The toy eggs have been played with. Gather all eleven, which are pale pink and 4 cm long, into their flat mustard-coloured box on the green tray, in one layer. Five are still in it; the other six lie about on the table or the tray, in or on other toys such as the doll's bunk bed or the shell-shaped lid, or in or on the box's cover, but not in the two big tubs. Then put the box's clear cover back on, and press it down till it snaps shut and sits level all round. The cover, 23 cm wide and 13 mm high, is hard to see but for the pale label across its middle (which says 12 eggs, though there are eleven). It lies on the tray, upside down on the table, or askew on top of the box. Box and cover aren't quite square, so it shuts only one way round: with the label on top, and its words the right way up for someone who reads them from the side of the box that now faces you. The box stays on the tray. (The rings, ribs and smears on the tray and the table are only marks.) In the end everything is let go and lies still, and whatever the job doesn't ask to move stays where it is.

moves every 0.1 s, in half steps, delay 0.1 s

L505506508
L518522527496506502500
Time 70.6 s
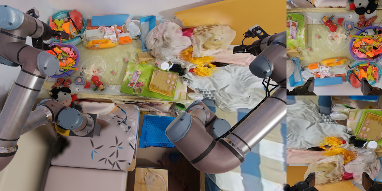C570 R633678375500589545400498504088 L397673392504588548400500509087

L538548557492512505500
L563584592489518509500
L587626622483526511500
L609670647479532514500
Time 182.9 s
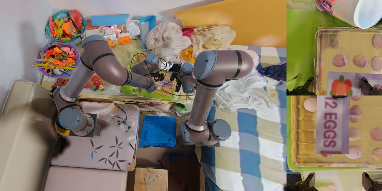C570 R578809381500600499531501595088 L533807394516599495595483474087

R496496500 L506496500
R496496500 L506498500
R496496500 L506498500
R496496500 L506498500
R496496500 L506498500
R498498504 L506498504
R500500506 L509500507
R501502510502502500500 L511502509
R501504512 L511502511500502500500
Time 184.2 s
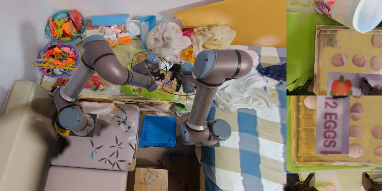C570 R579810382501600500532500595088 L534808396516599495595483474087

R499502510 L509502507
R499502508 L508500505
R499502508 L506500506
R499502508 L506500506
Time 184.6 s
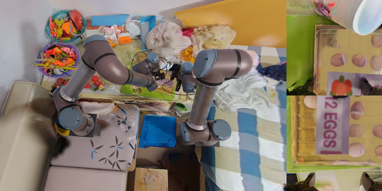C570 R579811383501600500532500595088 L535809397516599495595483473087

R498502506 L506500504
R498500506 L506500502
R498500504 L506500502
R498502504 L506502500
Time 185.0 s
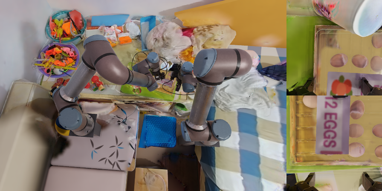C570 R579811384501600500532500595088 L535809398516599495595483473087

R496502502 L506504500
R496504502 L506504500
R496504502 L506504500
R496504502 L506504500
R496506502 L506504500
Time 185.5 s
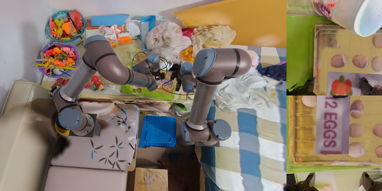C570 R579812384501600500532500595088 L535810398516599495595483473087

R496506502 L506504500
R496506502 L506504500
R496504502 L506504500
R496502502 L506502500
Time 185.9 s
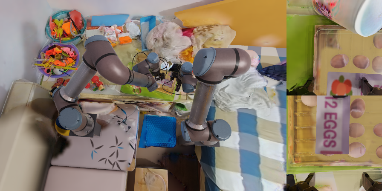C570 R580813384501600500532500595088 L535810398516599495595483473087

R496500502 L506502500
R496498502 L506500500
R496498502 L506500498
R496498502 L506500498
R496498502 L506498498
R496498502 L506498498
R496492500 L504494498
R496488498 L504488496
R490486499 L500486494
R486486497 L494484494
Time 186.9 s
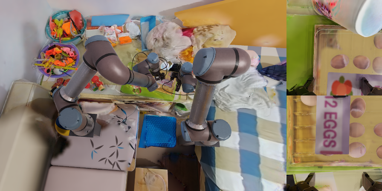C570 R580813384501600500532500595088 L535811398516599495595483473087

R482488497 L491486493
R482490497 L492488495
R482492499 L490490497
R482492501 L492492499
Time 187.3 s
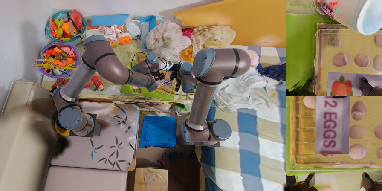C570 R578812383501600499532500595088 L533810397516599495595483473087

R482494503 L492492501
R482494505 L492492503
R482496505 L492494503
R484496505 L492494503
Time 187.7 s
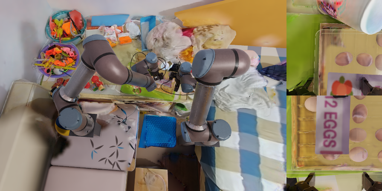C570 R577812383501600499532500595088 L532810398516599495595483473087

R484496505 L494494500
R486496505 L494494500
R486498505 L496494500
R486498505 L496494500
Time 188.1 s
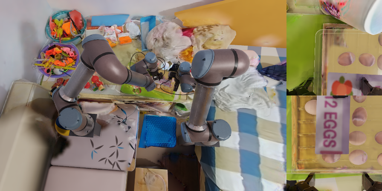C570 R575812384501600500532500595088 L531810398516599495595483473087

R486498503 L496494500
R488500503 L498494500
R488500503 L498496500
R490502503 L500496500
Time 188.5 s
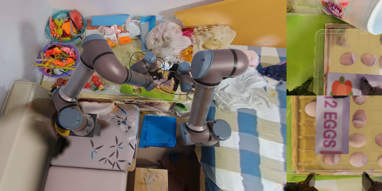C570 R574812384501600500532500595088 L530810398516599495595484473087

R490502503 L500496500
R490504503 L500496500
R492502505
R492502503 L502496500
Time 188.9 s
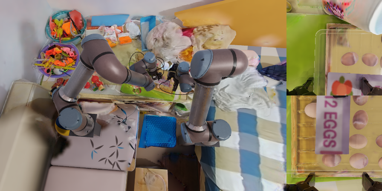C570 R574812384501600500532500595088 L529810398516599495595483473087

R494500502 L504496500
R494498502 L504496500
R494498502 L504496498
R494498502 L504496498
R494498502 L504496498
R496498502 L504496498
R496498502 L504496498
R494498500 L504496496
R494498498 L504496494
R491498493 L501494488
R491498487 L499494484
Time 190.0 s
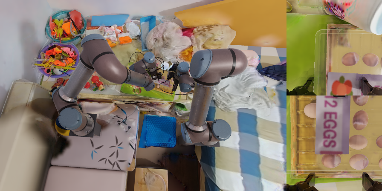C570 R573813384501600500532500595088 L529810398516599495595483473087

R491498483 L499494480
R491498481 L501494480
R491498481 L501494480
R491498481 L501494480
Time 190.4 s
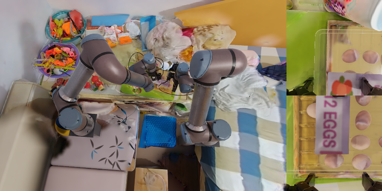C570 R573813383501600500532500595088 L528810397516599495595483473087

R491498483 L501494482
R491498485 L501496482
R491498485 L501496484
R491498487 L501494486
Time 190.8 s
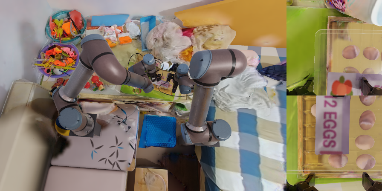C570 R572813381501600500532500595088 L528810395516599495595483473087

R491498487 L501494486
R491496489 L501494488
R493496490 L503494490
R493496490 L503494490
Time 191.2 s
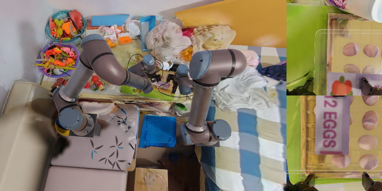C570 R572813380501600500532500595088 L527810393516599495595483473087

R493498490 L503494490
R493498490 L503494490
R493498490 L503494490
R493498490 L503494490
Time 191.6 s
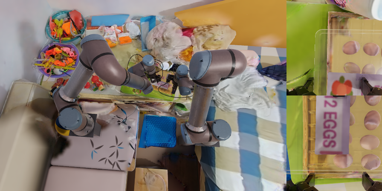C570 R571813379501600500532500595088 L527810393516599495595483473087

R493498490 L503494488
R493496490 L503494488
R493496490 L503496488
R493496492 L503496490
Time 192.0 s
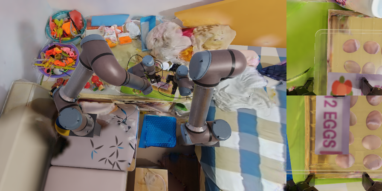C570 R571813378501600500532500595088 L526810392516599495595483473087

R494496494 L504496494
R494498496 L504494496
R496498498 L504494496
R496498498 L504494496
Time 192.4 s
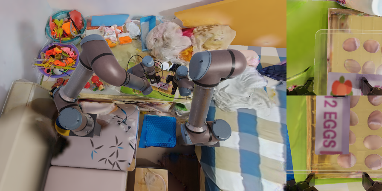C570 R571813377501600500532500595088 L526810391516599495595483473087

R496498498 L504494496
R496498498 L506494496
R496498498 L506496498
R496498498 L506496498
R494490498 L504488496
R492484497 L504482496
R481484493 L491480491
R471484488 L481482485
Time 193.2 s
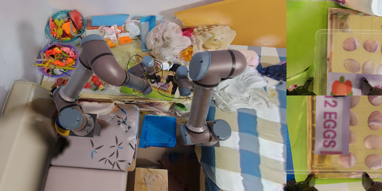C570 R571812377501600500532500595088 L526809391516599495595483473087

R461488487502500502500 L473484482502502498500
R457490483 L467486480504502498500
R453492483504500502500 L464488478
R451494481 L462490479506500500500
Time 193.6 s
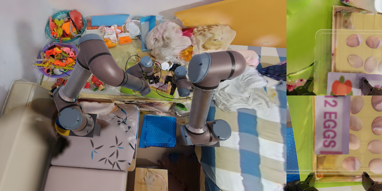C570 R567811375501600500532500595088 L522808389516599496595483473087

R453494483506500502500 L462490479
R453494483506500502500 L462492479
R453496483506500502500 L462492479
R451496483 L462492479504500498500
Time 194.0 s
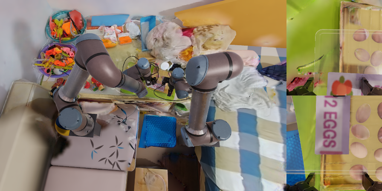C570 R561811373500600502532498595088 L517807387515599497595485473087

R451498481 L462492479
R451498481504498502500 L460492479
R451498483 L460492479504502498500
R451498483506498502500 L460492479
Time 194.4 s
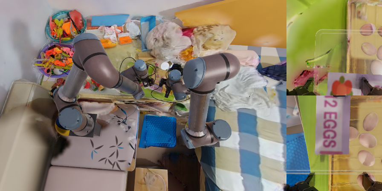C570 R556811370500600503532497595088 L511807384516599499595485473087

R459498487 L471494482
R461498489 L471494484504500500500
R463498489 L473494486
R463498489 L475494486
